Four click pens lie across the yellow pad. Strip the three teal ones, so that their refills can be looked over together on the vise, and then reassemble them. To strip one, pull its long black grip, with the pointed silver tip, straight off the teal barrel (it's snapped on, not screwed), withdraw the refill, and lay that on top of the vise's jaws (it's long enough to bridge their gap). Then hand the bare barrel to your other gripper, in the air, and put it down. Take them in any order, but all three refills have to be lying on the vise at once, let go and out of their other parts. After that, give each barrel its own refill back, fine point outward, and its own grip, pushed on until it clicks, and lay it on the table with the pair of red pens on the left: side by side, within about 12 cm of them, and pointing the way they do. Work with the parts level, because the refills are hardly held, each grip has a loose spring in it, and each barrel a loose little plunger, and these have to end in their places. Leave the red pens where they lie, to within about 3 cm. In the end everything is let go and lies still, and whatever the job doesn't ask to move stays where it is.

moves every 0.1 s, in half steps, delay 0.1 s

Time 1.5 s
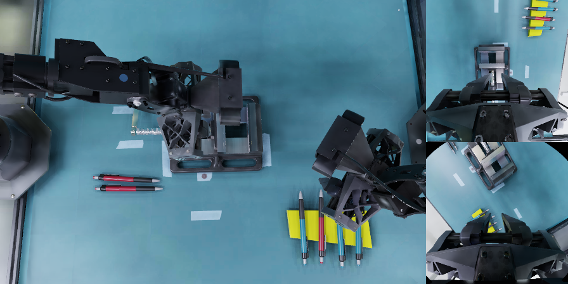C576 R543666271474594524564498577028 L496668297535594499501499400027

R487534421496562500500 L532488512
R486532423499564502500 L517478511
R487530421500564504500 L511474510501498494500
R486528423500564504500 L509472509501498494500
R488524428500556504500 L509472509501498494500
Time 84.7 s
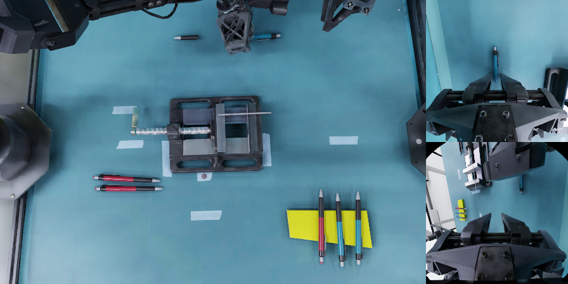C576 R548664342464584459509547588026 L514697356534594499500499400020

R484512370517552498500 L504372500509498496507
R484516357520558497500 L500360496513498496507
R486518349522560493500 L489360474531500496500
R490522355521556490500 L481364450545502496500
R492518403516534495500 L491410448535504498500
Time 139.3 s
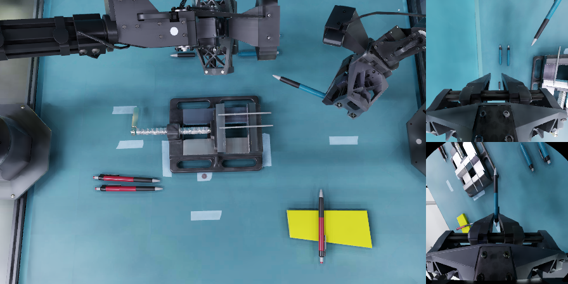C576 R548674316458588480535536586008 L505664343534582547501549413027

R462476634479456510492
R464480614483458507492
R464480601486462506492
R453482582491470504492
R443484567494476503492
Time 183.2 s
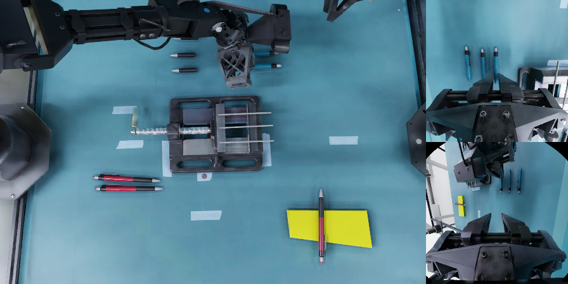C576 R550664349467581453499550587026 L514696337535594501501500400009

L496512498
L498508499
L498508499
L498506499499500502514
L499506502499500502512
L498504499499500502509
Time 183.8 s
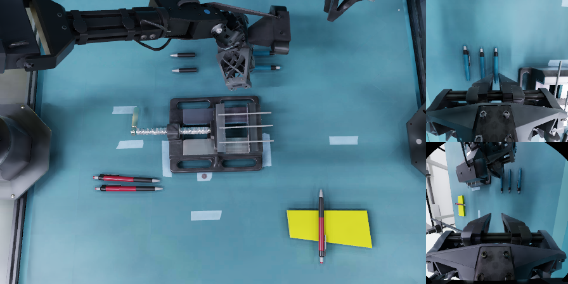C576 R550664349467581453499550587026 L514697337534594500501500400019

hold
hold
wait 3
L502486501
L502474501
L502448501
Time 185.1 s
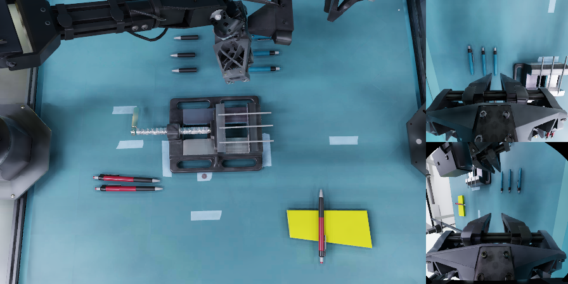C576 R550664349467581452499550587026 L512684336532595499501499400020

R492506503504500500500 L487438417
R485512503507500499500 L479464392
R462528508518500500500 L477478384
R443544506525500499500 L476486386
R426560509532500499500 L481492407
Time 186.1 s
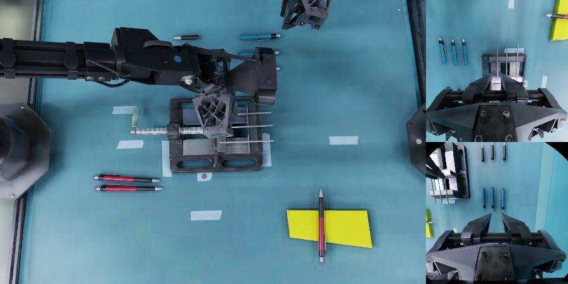C576 R528679354465593488500513599026 L504680308533594500501499400020

R446554508525500499500 L504490493
R460536508519500498500 L502492492
R477522506510502498500 L502490492
R488514505 L501490494
R493508505 L501492494
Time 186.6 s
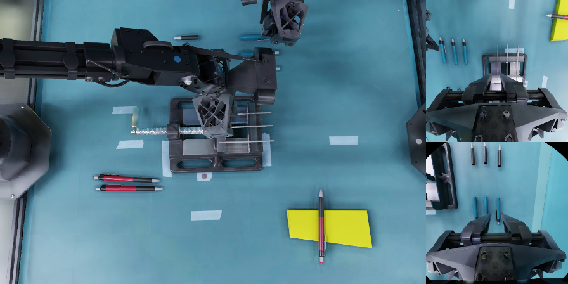C576 R521686355466594499499501600026 L504680308533594500501500400020

R493506505 L503494495
R494508503 L502496496
R493506505
R492504503
R495502504
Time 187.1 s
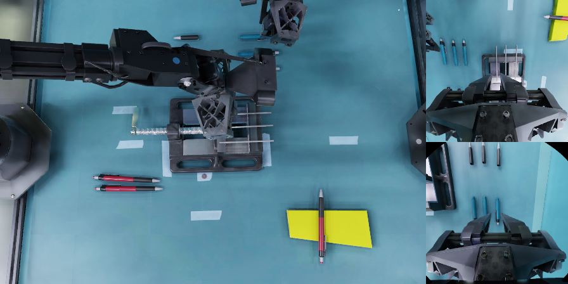C576 R521687355466594500500500600026 L504679308534594500501500400020

hold
R496500498
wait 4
R501502503500498500500 L500506500
R504508505 L501512498
R506512505499496502500 L501518498
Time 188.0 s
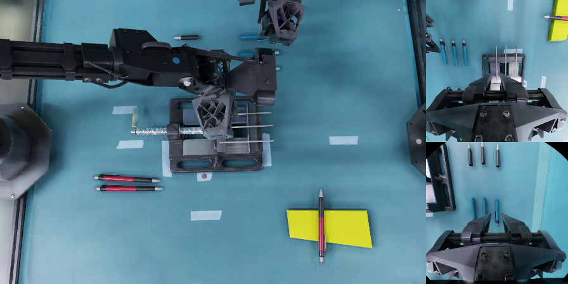C576 R520688356466594499500500600026 L505679308535594500501500400020

R504508505 L498520495499498502500
R506506505 L497524496
R508510502 L494530499
R509512500 L492538498
R508514502 L490542497
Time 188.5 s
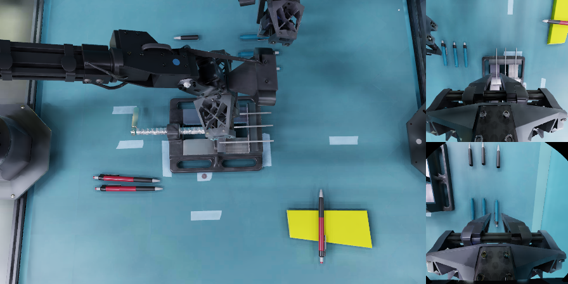C576 R520688356464593499498500600026 L506679308537593501502500400020

R509514500 L491542495499500506500
R511512501 L491540495
R510516498 L490540497
R509518500 L493540496
R512524499 L491542495
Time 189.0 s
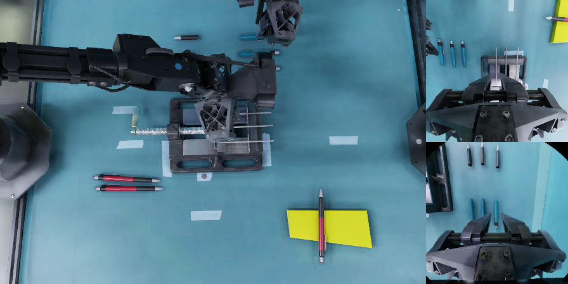C576 R519690356464593500498500600026 L506683308536593501502500400020

R514518498 L490538497
R514520498 L491530495
R513522496 L492526498
R513522497 L490524497
R514522498 L492516498
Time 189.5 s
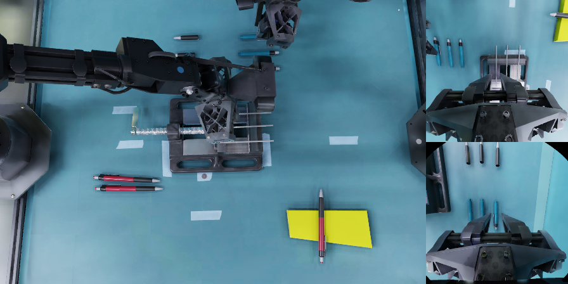C576 R519692357464593500498500600026 L505686307535594501502500400020

R513524496 L496510498
R513522496 L498506499
R515520497
R515520497
R514520498
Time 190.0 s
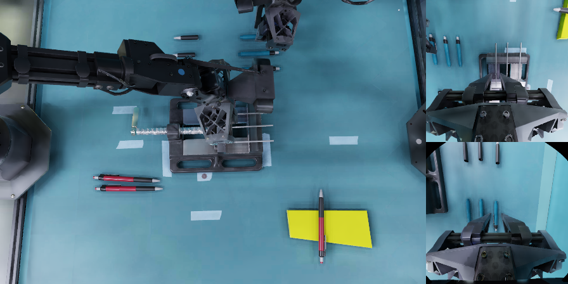C576 R519694357464593500498500600026 L505687307534594501502500400020

R513520497
R514520498
R513520496
R514520498
R515520497
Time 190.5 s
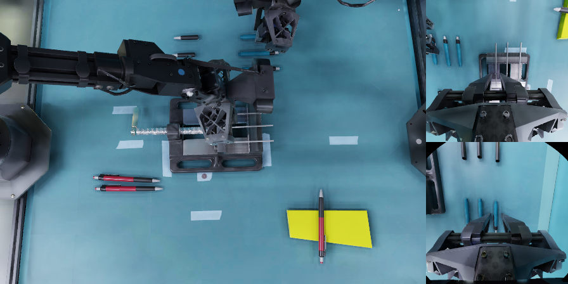C576 R519697357464593500498500600026 L505688307534594501502500400020

R516520495
R515520497
R515522497
R500500500500500500500
R500500500 L500500500
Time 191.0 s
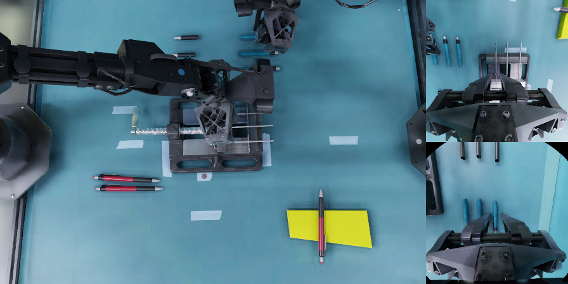C576 R519698357463593500498499600026 L505688307534594501502500400020

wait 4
R513502497497500496500
R522502493496500491500
R519500494497500494500
R516502495
R510502498
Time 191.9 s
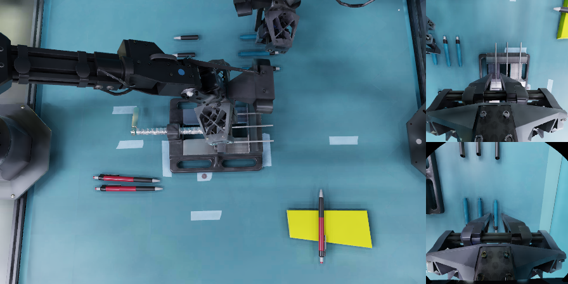C576 R520698357465594499499501600026 L505688307534594501502500400020

R513502497
R511502497
R510502498
R510502498499498497474 L500500500500500500480
R508500497498500499474 L503498499500500500480
R505502503501500498486 L501500498500500500492
R504502502500500500492
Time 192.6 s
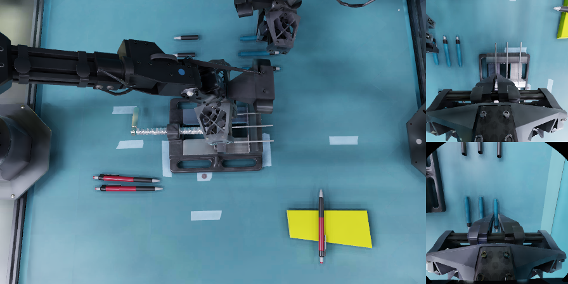C576 R520698356466594498498502600009 L505688307534594500502500400000

R505502503502500501492
R504500502502500501492
R505486503 L500488500
R504472502 L500476500
R505438496489500499492 L496454512505500498500
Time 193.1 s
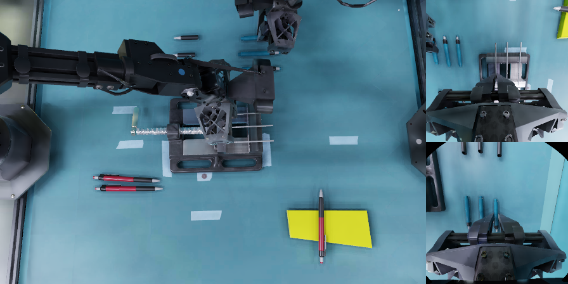C576 R522697356467594498497501600009 L504687307533594500502500400000

R502406488477502501492 L491436522508500497500
R498388481462504503492 L474436554518500496500
R499388475453504505492 L462442582527498496500
R499396472448504505492 L447454610536496496500
R497402471448504505492 L437464623539496498500
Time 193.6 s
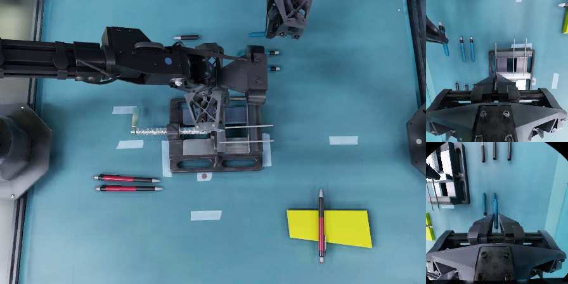C576 R525683350470592473499528596009 L500679315533594511500511401000

R495422475460502504492 L434464623542498497500
R493442483470502505492 L430468622542500497500
R490466493484502505492 L437470614539500498500
R488482498493500505492 L439472608538500497500
R489488503 L462478577528500499500
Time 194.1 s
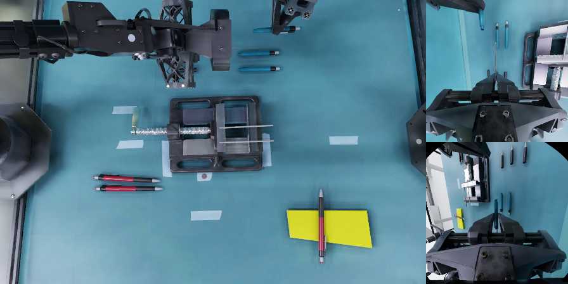C576 R526670346469582452500551586009 L485674342533585540500542409000

R487492503 L485482551519500498500
R489494503 L510488521510500498500
R487492503 L526492507
R489494503 L532492503
R495496502 L532494499
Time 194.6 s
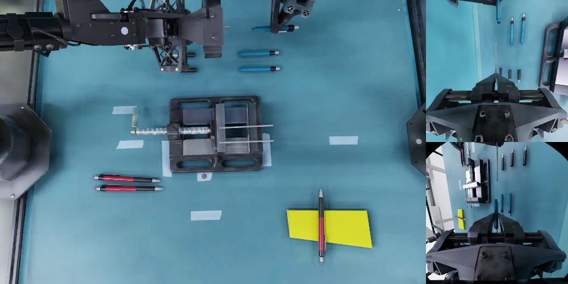C576 R525670346468581452500551586009 L486672348533582547500549413000

L521496499
L512496499
L508494502
L505496503
L506496501
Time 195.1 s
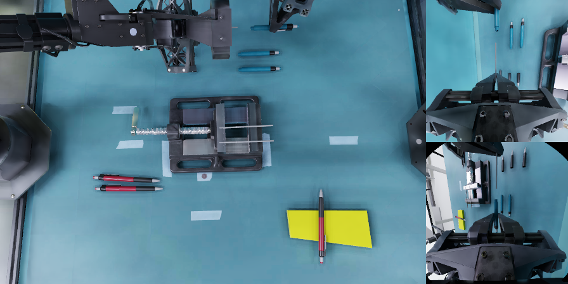C576 R524669346467581452499551586009 L488672348534582547500550413000

L505496503
L504496500
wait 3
L503498499
L505500498
L510502498
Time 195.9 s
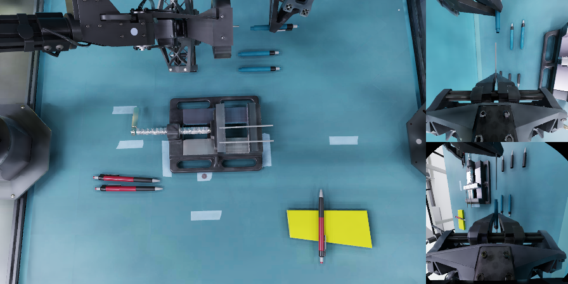C576 R524669346467581452499551586009 L489671348534581547501550413000

L511506497
L511504497
L511506497
L508504497
L505502498
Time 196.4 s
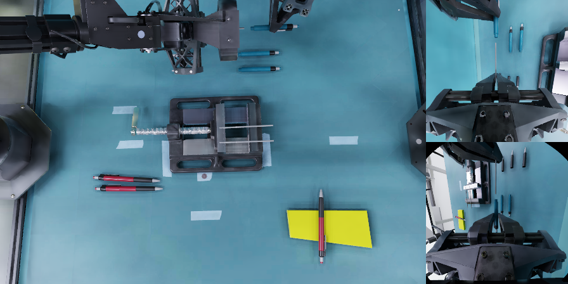C576 R524669346467581452499551586009 L491672347534581547501550413000

L505500498
L502500501
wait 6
L502500501
hold
L502502501
L504502502
hold
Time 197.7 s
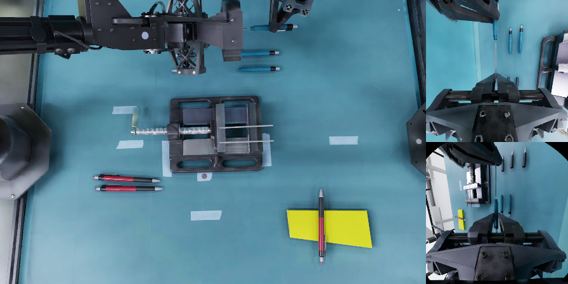C576 R524669346467581452499551586009 L492672347534581547501550413000

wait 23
L500502500
L504500502
L502504501
L504502500
L504500500
L504500500
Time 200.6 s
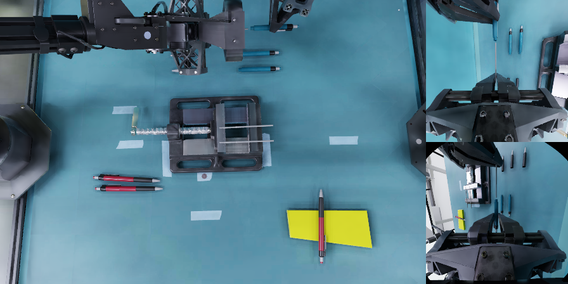C576 R524669346467581452499551586009 L493673347534581547501550413000

hold
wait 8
L502500501
L504500500
L509500500
L510502498
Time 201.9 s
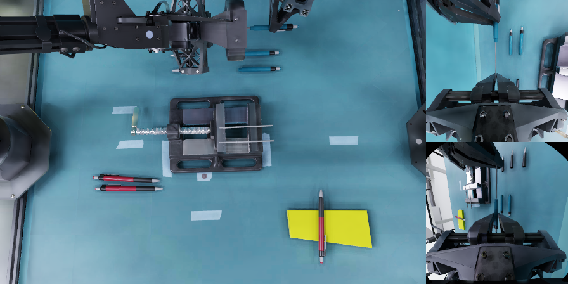C576 R524669346467581452499551586009 L494673348534581547501550413000

L513500497
L512500499
L512502499
L512500499
L514500498
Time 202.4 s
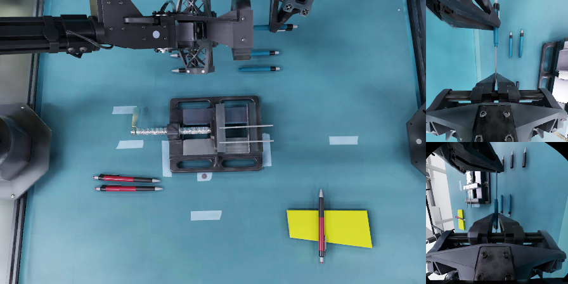C576 R524669346467581452499551586009 L497673348534581547501550413000

L516500499
L513500500
L514500498
L516498499
L514498498
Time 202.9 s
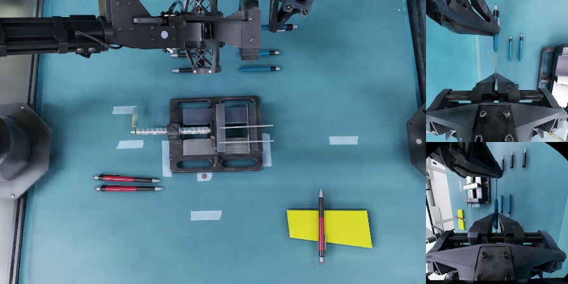C576 R524669346467581452499551586009 L500673348534581547501550413000

L513500500
L516500499500498500500
L514498498
L514502498
L516500499
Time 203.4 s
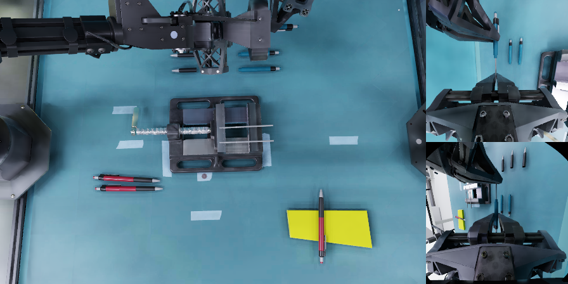C576 R524669346467581452499551586009 L503673348533581548501550413000

L514500498
L514500498
L516500499
L514500498
L513500500
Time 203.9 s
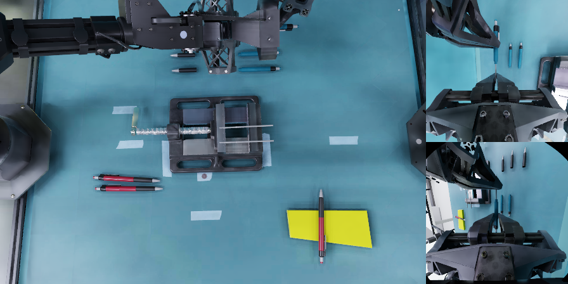C576 R524669346467581452499551586009 L507673348534581548502550413000

L514500498
L514500498
L510498498
L504498497
L502498496
